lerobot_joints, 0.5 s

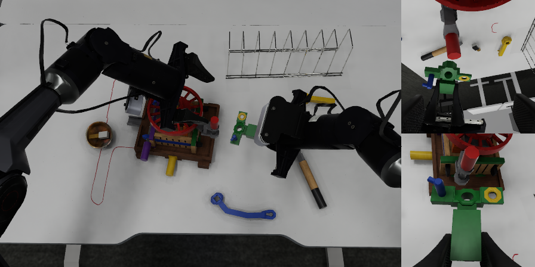R joints 13 85 -50 40 37 -89, 308 -123 166, 33 52 -79, 94 -27 21, 24. L joints -25 108 -89 -50 61 -83, 352 -4 224, 2 -74 -67, 98 -12 16, 79. Camera -7 -10 853, 42 1 -91, 2 -100 -1
{"right_j1.pos": 12.8, "right_j2.pos": 85.4, "right_j3.pos": -50.5, "right_j4.pos": 39.9, "right_j5.pos": 37.5, "right_j6.pos": -88.9, "right_grip.pos": 23, "left_j1.pos": -24.6, "left_j2.pos": 107.9, "left_j3.pos": -88.6, "left_j4.pos": -49.9, "left_j5.pos": 60.9, "left_j6.pos": -83.0, "left_grip.pos": 78}

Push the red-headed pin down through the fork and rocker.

{"right_j1.pos": 7.7, "right_j2.pos": 96.5, "right_j3.pos": -55.3, "right_j4.pos": 51.9, "right_j5.pos": 46.0, "right_j6.pos": -104.5, "right_grip.pos": 0, "left_j1.pos": -22.4, "left_j2.pos": 109.9, "left_j3.pos": -85.4, "left_j4.pos": -50.1, "left_j5.pos": 62.9, "left_j6.pos": -85.8, "left_grip.pos": 79}
